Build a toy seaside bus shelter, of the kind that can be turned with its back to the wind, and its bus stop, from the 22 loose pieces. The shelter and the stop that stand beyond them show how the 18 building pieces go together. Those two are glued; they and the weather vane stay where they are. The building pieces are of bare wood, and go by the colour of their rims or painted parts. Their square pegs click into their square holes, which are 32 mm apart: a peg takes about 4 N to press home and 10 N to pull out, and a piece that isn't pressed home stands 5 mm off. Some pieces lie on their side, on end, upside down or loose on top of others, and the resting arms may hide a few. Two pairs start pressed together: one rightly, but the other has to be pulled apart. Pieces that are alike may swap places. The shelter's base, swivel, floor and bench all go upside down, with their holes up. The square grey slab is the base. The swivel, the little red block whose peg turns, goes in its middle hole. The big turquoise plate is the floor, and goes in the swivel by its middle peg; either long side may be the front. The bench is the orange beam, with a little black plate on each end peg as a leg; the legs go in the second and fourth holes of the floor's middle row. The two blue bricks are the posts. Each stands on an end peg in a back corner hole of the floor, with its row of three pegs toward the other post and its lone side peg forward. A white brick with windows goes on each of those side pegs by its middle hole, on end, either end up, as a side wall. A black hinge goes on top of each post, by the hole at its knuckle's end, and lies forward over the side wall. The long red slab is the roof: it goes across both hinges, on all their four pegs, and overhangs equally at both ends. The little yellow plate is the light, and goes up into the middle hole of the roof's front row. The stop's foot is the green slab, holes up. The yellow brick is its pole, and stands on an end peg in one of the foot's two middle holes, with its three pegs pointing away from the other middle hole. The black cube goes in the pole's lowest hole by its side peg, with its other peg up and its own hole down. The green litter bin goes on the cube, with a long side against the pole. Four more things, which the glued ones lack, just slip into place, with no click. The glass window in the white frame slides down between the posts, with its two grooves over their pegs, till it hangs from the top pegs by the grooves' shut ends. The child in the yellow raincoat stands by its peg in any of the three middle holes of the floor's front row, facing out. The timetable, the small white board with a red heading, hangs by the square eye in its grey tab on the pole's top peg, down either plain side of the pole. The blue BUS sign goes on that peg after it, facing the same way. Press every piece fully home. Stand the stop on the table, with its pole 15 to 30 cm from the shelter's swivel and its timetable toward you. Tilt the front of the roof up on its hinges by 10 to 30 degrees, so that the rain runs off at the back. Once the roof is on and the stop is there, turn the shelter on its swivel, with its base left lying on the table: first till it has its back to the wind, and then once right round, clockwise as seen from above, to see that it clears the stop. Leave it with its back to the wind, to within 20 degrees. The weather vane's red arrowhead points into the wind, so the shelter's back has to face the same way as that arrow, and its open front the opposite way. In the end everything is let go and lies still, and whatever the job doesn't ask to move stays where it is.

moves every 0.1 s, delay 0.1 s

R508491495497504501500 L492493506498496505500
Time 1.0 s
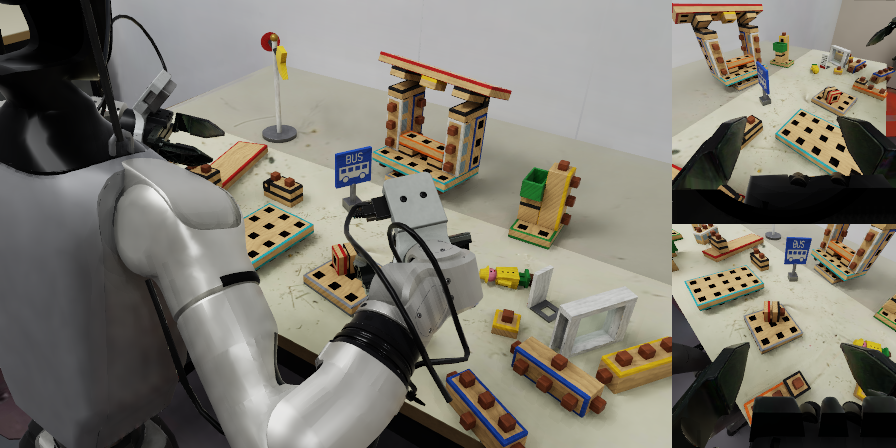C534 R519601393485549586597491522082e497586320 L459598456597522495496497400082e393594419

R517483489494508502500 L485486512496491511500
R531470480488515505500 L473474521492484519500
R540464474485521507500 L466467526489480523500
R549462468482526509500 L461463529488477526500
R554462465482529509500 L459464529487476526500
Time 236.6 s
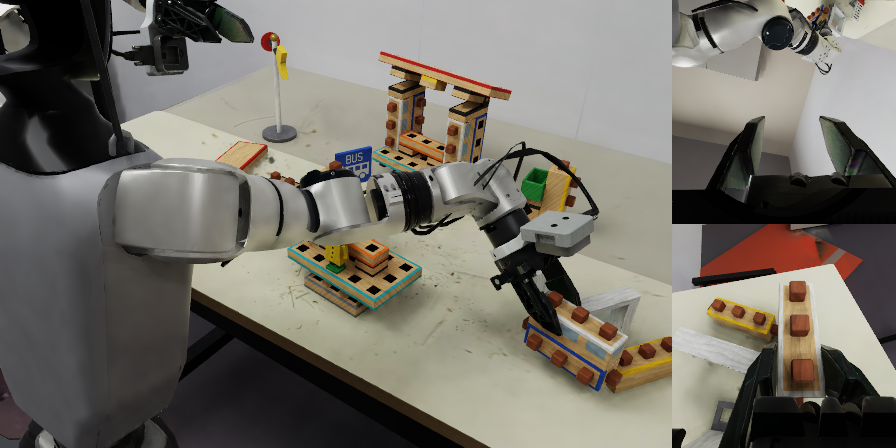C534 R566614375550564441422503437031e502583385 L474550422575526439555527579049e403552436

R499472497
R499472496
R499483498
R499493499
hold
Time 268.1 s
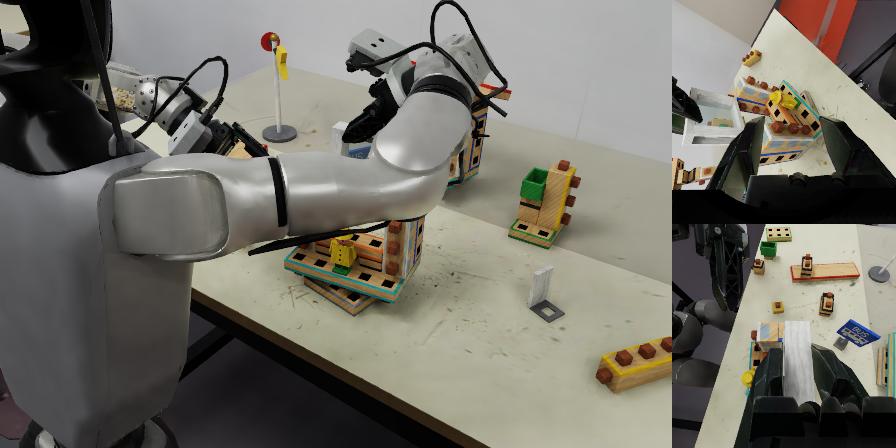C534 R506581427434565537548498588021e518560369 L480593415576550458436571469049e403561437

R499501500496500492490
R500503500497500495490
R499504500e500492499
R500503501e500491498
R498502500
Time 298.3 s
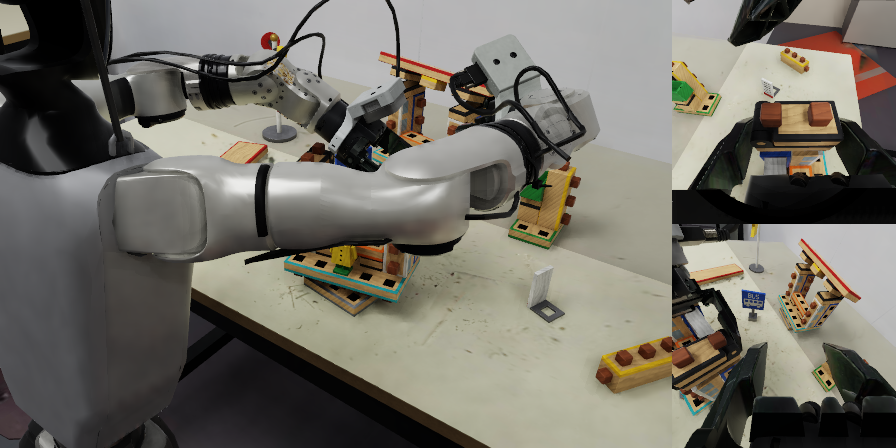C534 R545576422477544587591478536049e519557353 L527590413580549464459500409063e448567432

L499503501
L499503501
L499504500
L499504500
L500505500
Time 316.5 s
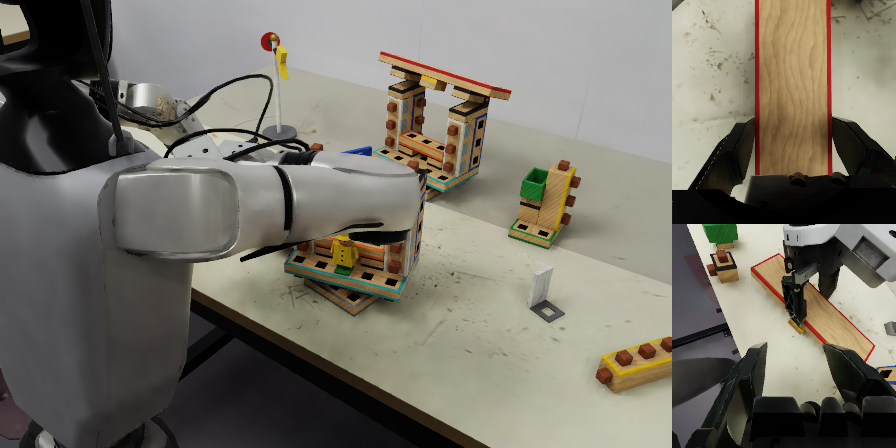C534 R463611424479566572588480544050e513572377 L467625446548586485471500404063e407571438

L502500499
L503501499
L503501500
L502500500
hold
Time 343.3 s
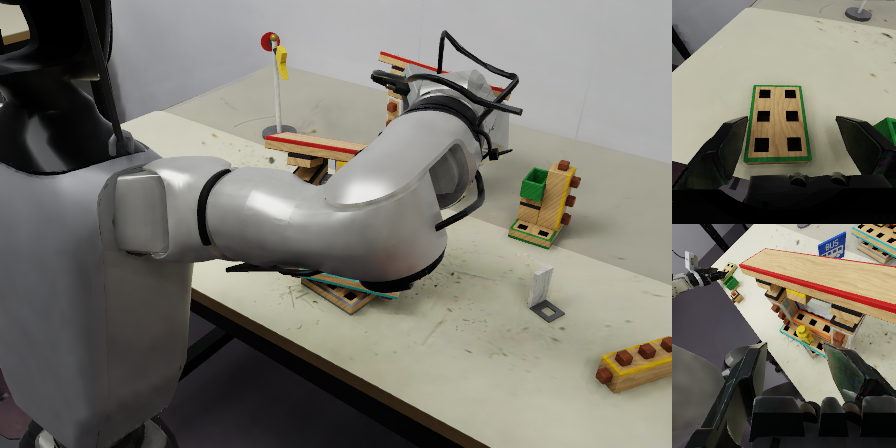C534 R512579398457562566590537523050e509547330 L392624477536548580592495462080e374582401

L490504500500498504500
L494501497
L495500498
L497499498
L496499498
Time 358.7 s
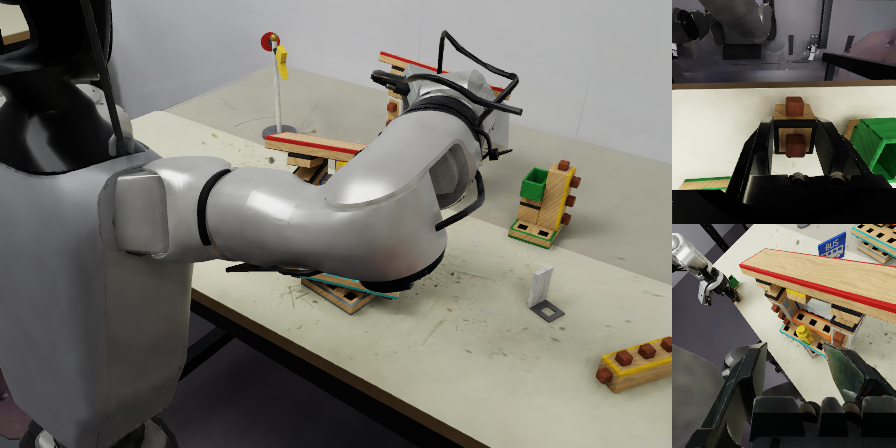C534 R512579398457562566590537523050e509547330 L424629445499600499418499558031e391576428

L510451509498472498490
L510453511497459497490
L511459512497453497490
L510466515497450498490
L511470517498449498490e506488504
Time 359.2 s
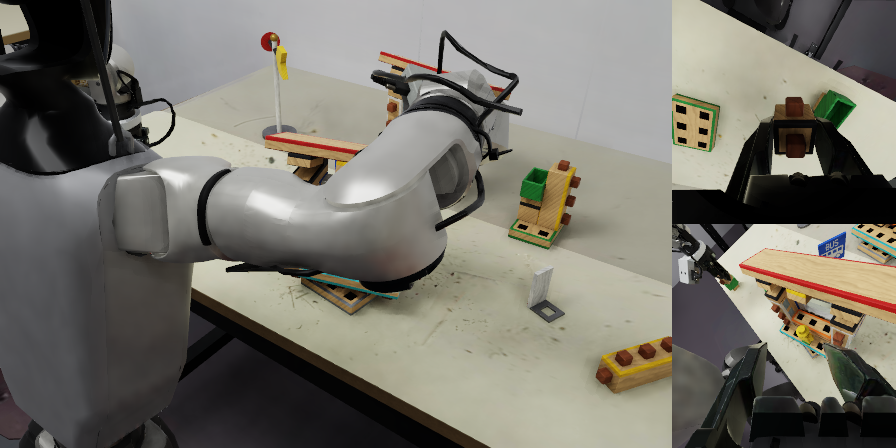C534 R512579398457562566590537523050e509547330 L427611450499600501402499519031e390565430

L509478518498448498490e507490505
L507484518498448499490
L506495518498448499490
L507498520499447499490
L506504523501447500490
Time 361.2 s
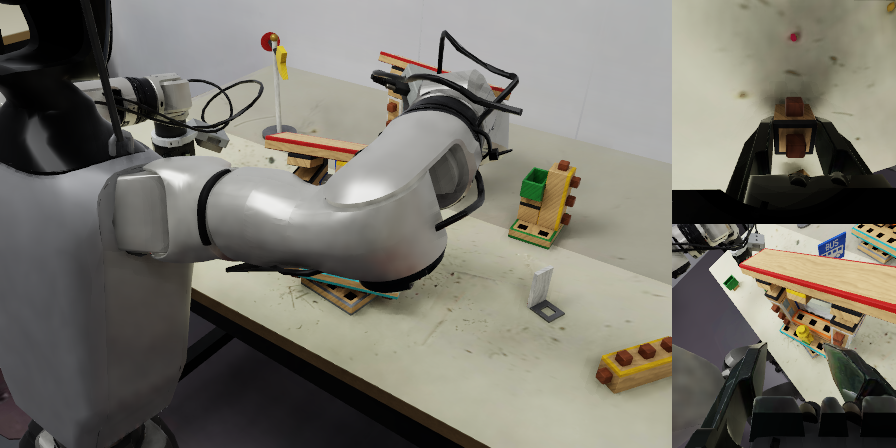C534 R512579398457562566590537523050e509547330 L438630475499600500538500408031e420577439

L504496503
L502497502
hold
hold
hold
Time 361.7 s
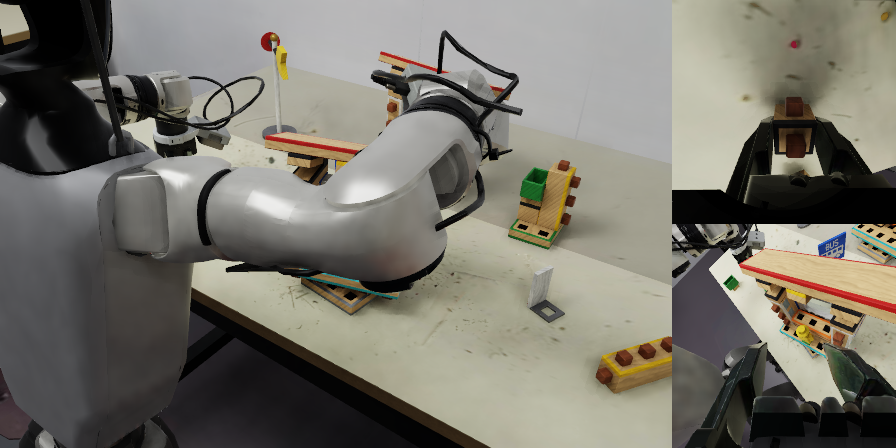C534 R512579398457562566590537523050e509547330 L439629476500600501538501407031e421576439

L500504500
L500508500
L499507500
L498505498
L498503498
L499503498
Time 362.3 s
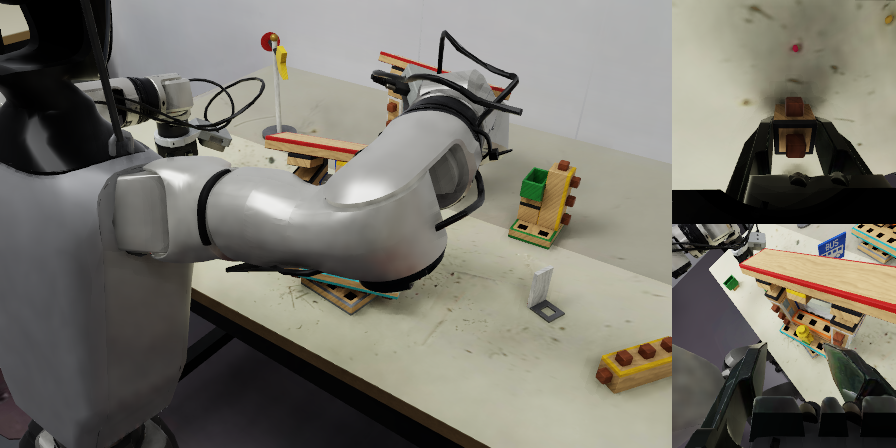C534 R512579398457562566590537523050e509547330 L439630476501600501537501407031e421577439

L498502499
L498502499
L498502499
L499502499
hold
hold
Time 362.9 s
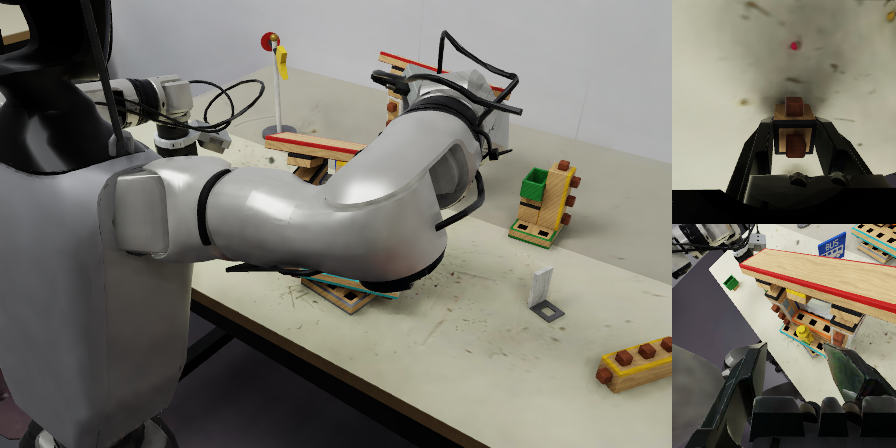C534 R512579398457562566590537523050e509547330 L439631476500600501537501407031e421577439

hold
hold
L500500500500500500514
L500500500500500500514
L500500500500500500511
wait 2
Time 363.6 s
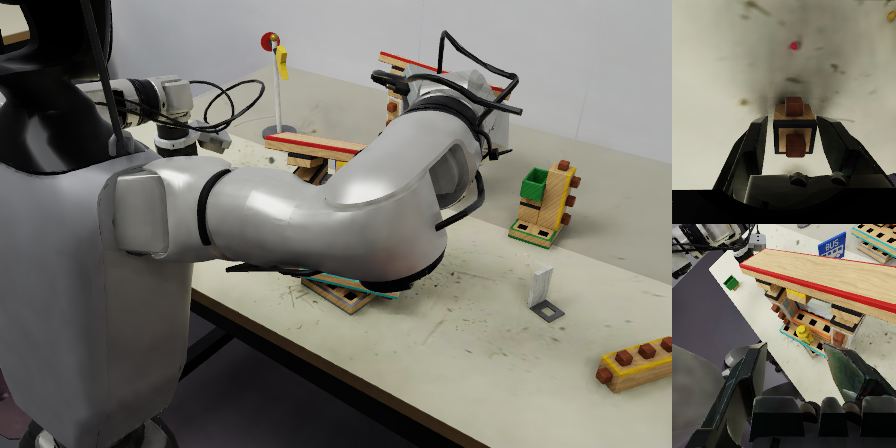C534 R512579398457562566590537523050e509547330 L439631476500600501537501407043e421577439

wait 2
R510507496502504497500 L500489500
R521514492503509495500 L500478500
R537524487505517491500 L499470499502501494500
R546530484507522488500 L497470498504501490500
R554534480508529487500 L496479495508501479500
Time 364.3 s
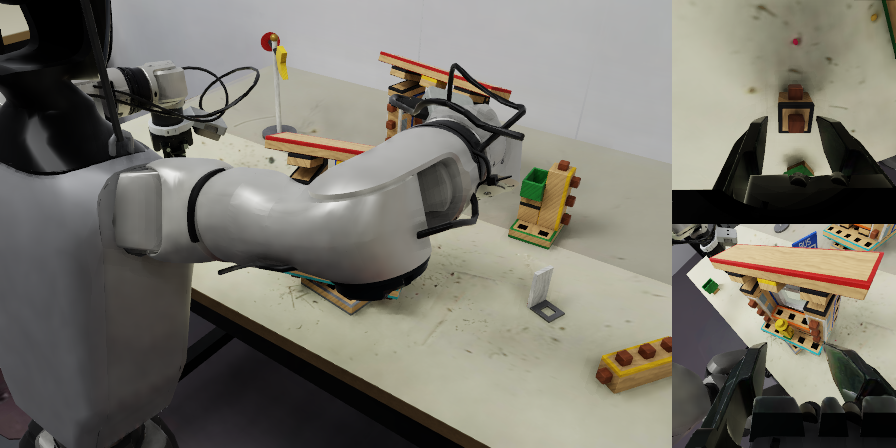C534 R521585394472562573595530510050e507546328 L437624476503600502538501408043e416575438

R557535479509532487500 L498489493511502471500
R560536477508537488500 L499488495515502463506
R563536475507541488500 L504481500519503458506
R563537473504545489500 L505476505520502460500
R564536470502548490500 L506471510521501464500
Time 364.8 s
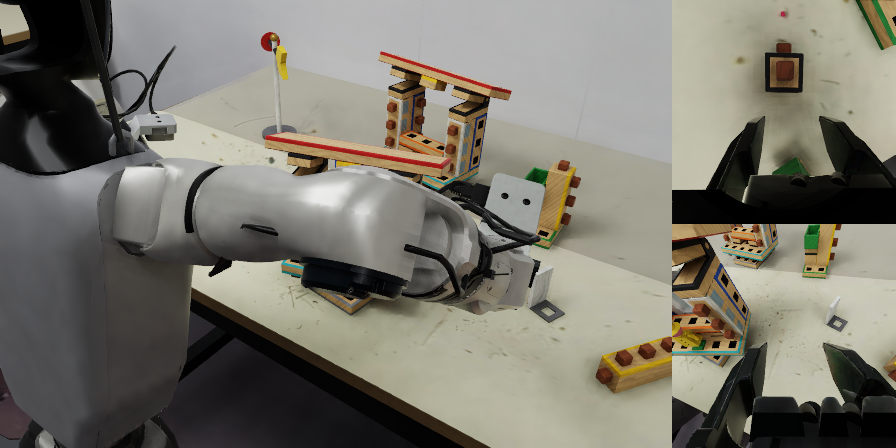C534 R546602385525555580592513462050e507549328 L429626470541590513539495408049e392581428

R562534468500549490500 L510480512516501474500
R561532467498549490500 L512491511511501484500
R553527470496543492500 L508496509507501492500
R549516478498537492500 L502498505504500497500
R542502493500524492500 L499497503
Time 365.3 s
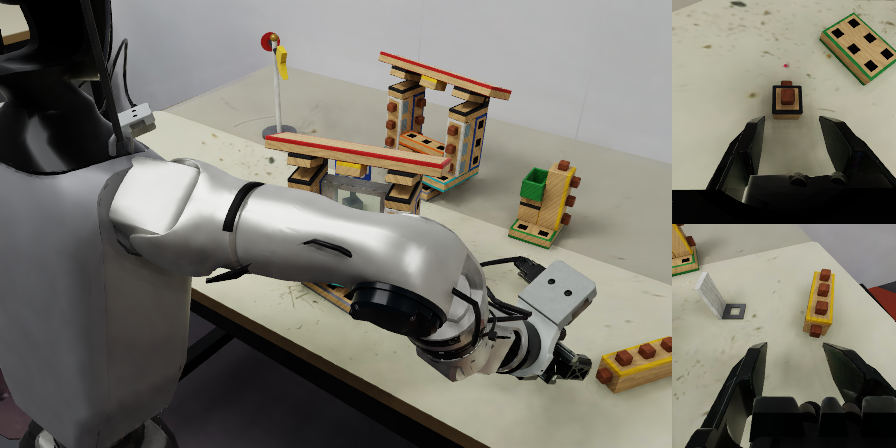C534 R568621373574553542549501413050e515562335 L432622472566570525538498407049e387588420

R533502496499515494500 L498498501
R520500494498507496500 L498498501
R511498496499503498500 L498498501
R505496497 L499498501
R502498499
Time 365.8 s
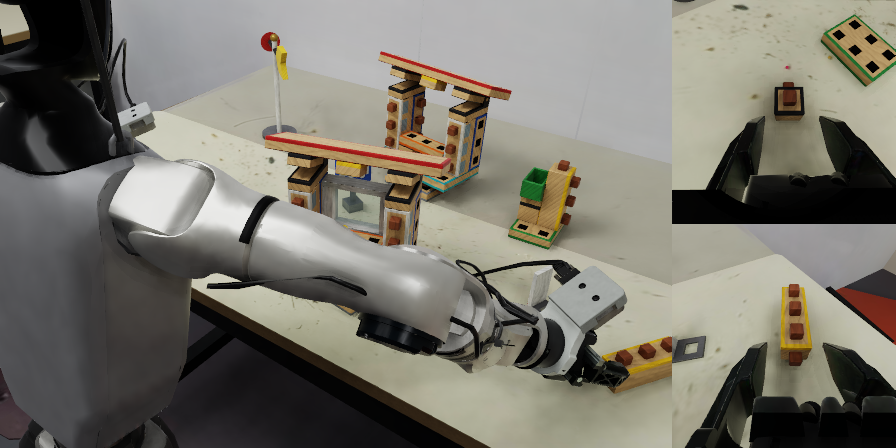C534 R579622372583548528532499405050e516570339 L432622473567570526538499407049e387588419

R501499498
R501499498
hold
R501499498
hold
R507504502 L505506503
R513509505 L511512506500501501500
R519510507 L515517507
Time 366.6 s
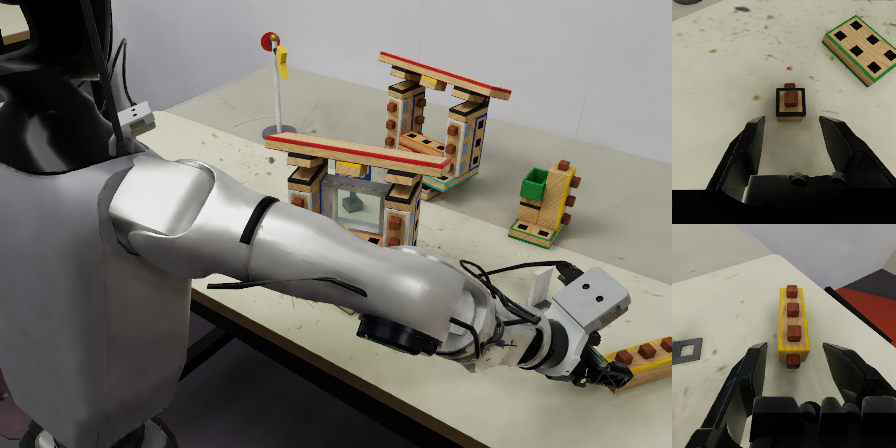C534 R579623372583548527532498405050e516571339 L432622473567569527538500407049e387588419

R521509507 L515521505
R518505504 L512518503
R514503502 L509513502
R508500501e497511505 L505508500
R504499501e498507501 L504504499
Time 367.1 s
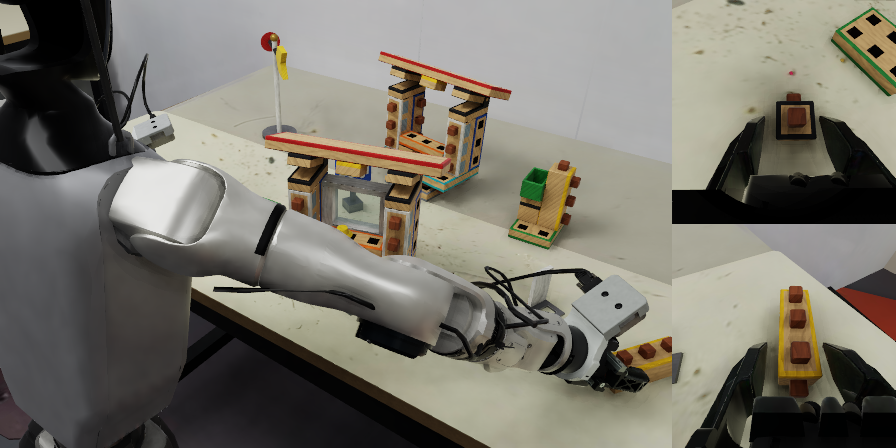C534 R586628375583548527532498405050e516578346 L438628476566570527537500407049e393591422

R502497502500499499460 L503502499500500500460
R501498504501499499460 L503501499500500500460
R500499503500499499465 L503501499499501500465
R500499503500500500469 L502501498499501500469
R500500503500500500470 L502501499499501500469
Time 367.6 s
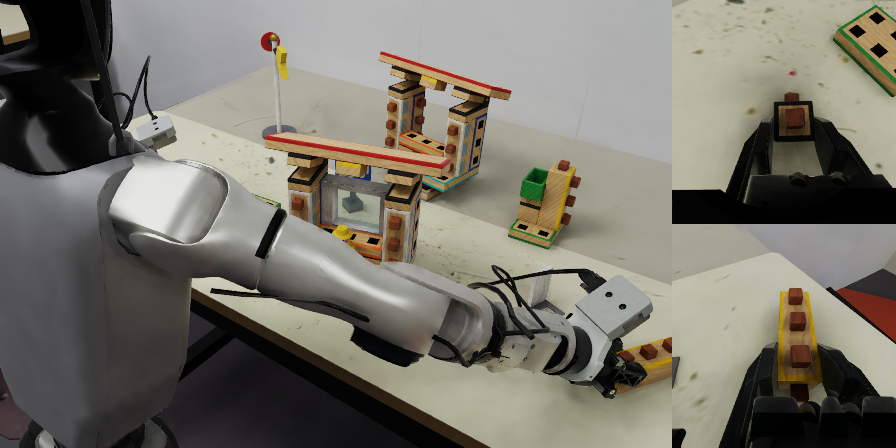C534 R587628375583548527532498405031e516580346 L438629476566570527538501407031e393591423

R500500502500500500470 L501500499499500500469
L501501499
hold
hold
hold
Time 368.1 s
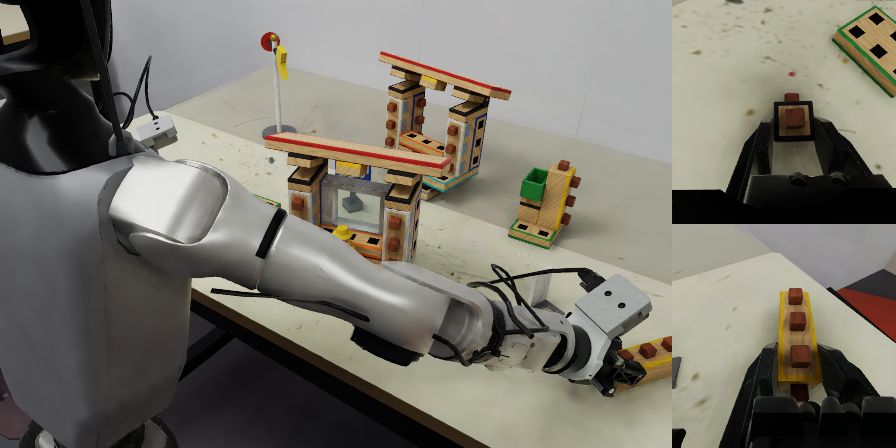C534 R587628375583548527532498405031e516579346 L439629476566570527537500407031e394591423

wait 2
R499488504501498500490 L504489497499501497490
R497477508502497501490 L508478494498502495490
R491465525505493503490 L524468482494508484490
R487458539507490503490 L536464473492512475490
R481457551509486505490e501483493 L542459463489517465490
R477460556510483506490e501490497 L543452458489520459490
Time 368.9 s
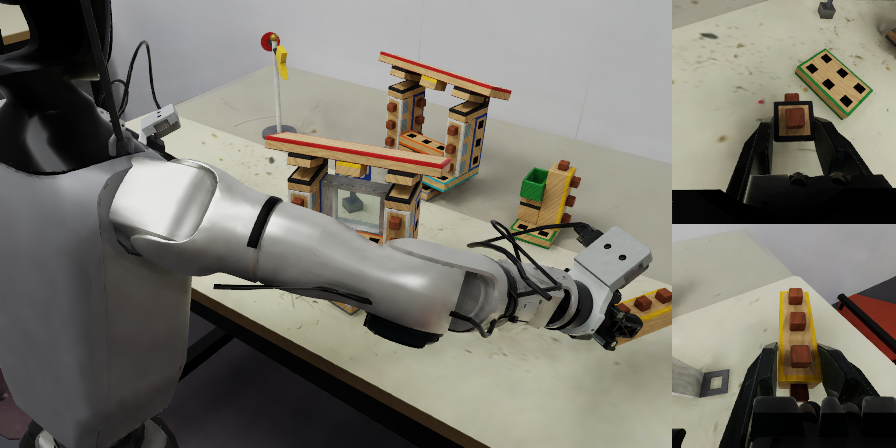C534 R585615384580548537541503409031e517571343 L447620468580558513526484405031e394592422

R475457558510482504490 L534442457492521454490
R474453559511481503490 L524436457494522453490
R470454557511481503490 L508434461498521453490
R468457555511481503490 L497435464500520453490
R464458554510480504490e502500514 L490441471502515460490
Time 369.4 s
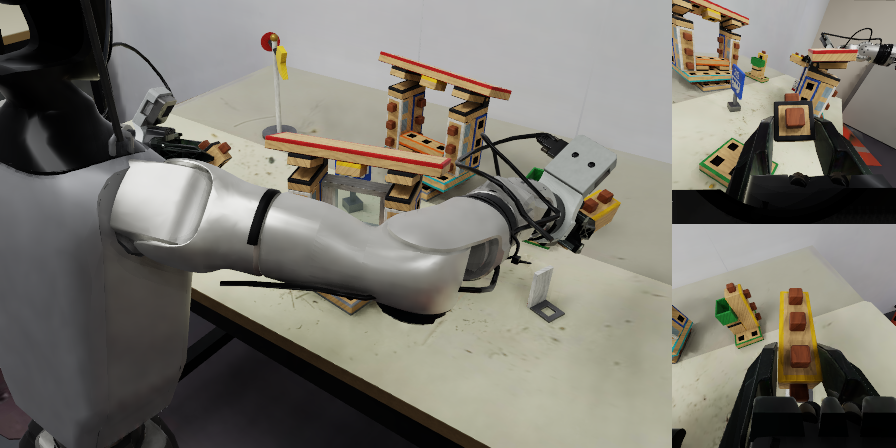C534 R574597408563545563562518424031e518567346 L459597450597495478478469408031e398599418

R461458553511479504490e502503518 L487449477503512467490
R458456550510478502490 L492458485504507479490
R458451548511479501490 L499466492503503488490e496495504
R454454546511478501490 L502479496502501495490e493493505
R452457543511478502490 L502489497
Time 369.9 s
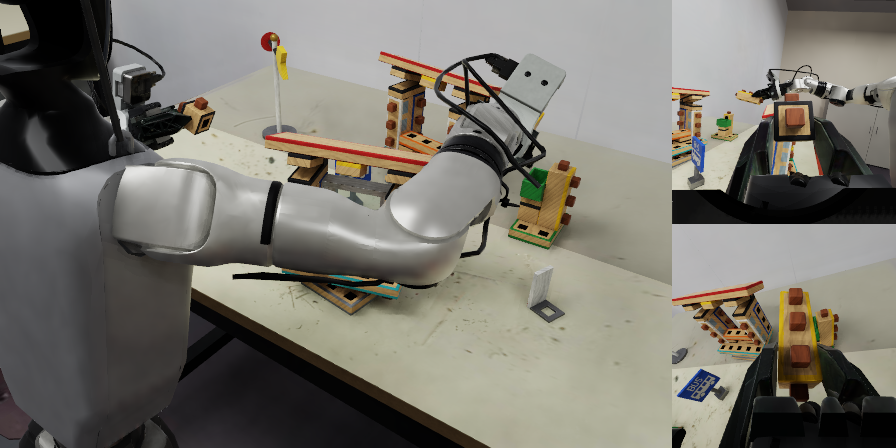C534 R559582429541538583580530447031e519566353 L456580443586462466457483411031e400601416

R449459539510477501490 L501496498
R445459538510476501490e497498528 L500497499
R442461533510475500490e496499527 L499498499
R440460529510474500490 L499498499
R438459523511474499490 L499498499
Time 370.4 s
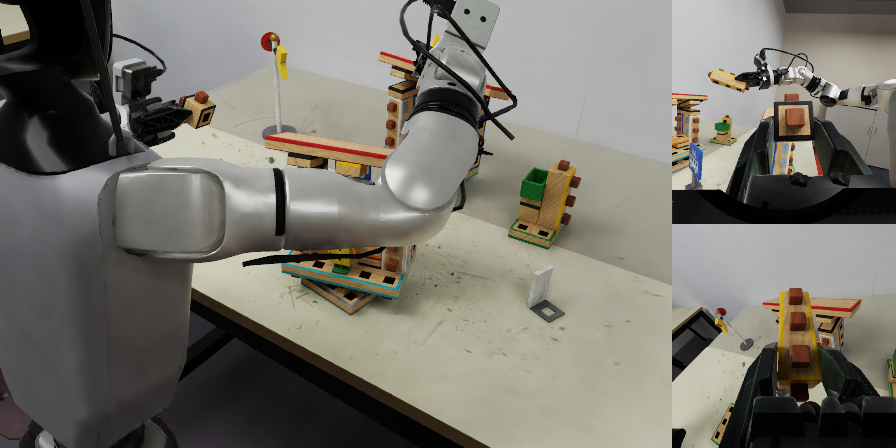C534 R534565449504525597592537487031e518564366 L457578442585461465456484411031e399600417

R433464521511472499490
R429473515510471498490
R426476511510470497490
R424481503510469496490 Le495495502
R421484497511467495490 Le494495502
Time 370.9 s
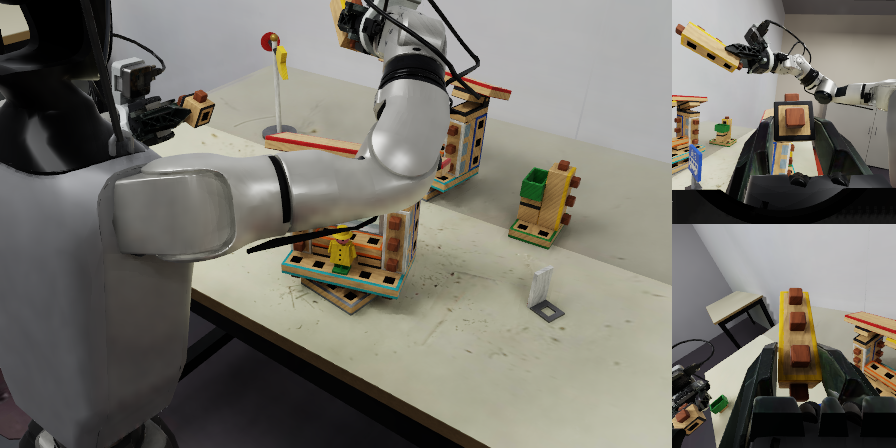C534 R509554457469514594590535525031e516562374 L457578442585460465456485411031e399600417

R421493488511467494490
R422499482510466494490
R428508476509467494490
R434516473507469493490
R447519473507474494490e493519507
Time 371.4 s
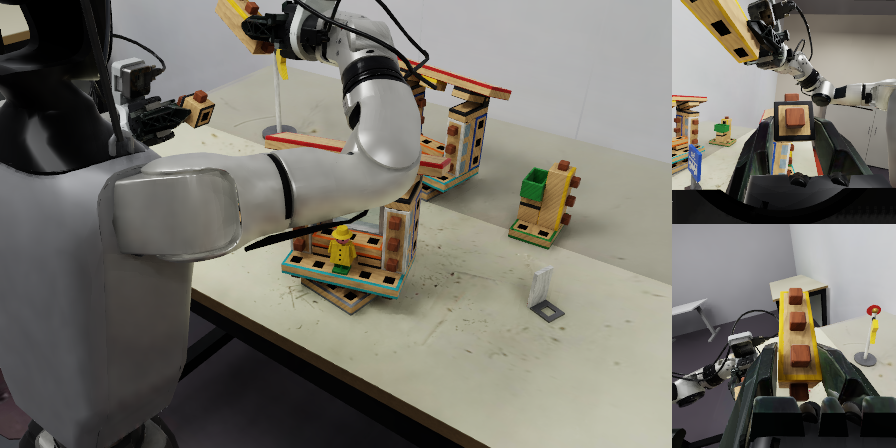C534 R474555453426509567567522571031e512565380 L457578442585460465456485411031e397599417

R455519474506478495490e493519506
R469516480505484497490
R477510484506488498490
R485504490504493499490
R491498493503496500490
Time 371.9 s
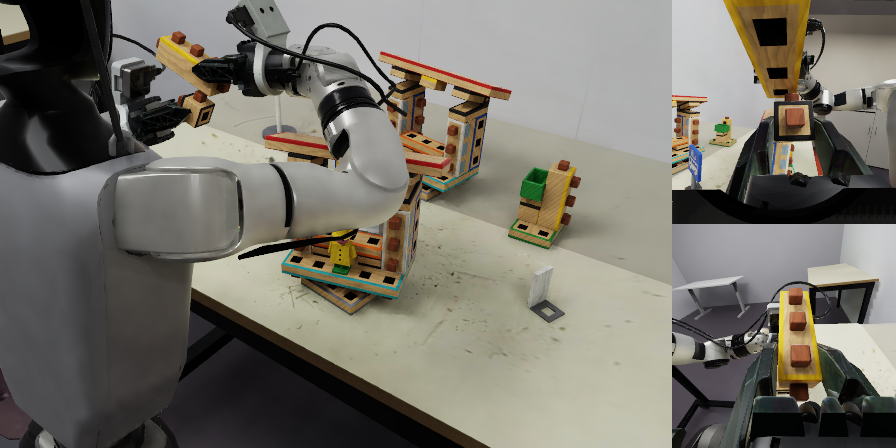C534 R460566445412512547548514587031e510571382 L457578442585460465456485411031e397599418

R494495495502497501490
R495495496502497501490
R495495496501497501490
R495495496
R496495497
